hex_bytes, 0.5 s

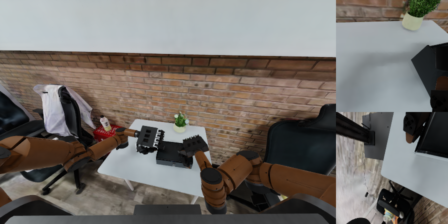R 153 626 358, 10 95 -28, -56 -18 -81, 113, tips -82 -40 168, -161 -185 129, -130 -202 136, -37 -90 43, -19 -109 35. L -61 607 419, 28 93 22, 91 -33 26, 0, tips -97 87 134, -90 102 133, -44 74 92, -37 90 43, -18 109 36. Base. Camera 717, 0 57 82, 100 0 0

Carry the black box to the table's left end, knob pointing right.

80080080080080080047B800800800800800800800800800800800800800800800800800800800800800FFF80080080080080080080080080080080080080080080083E8F18A1
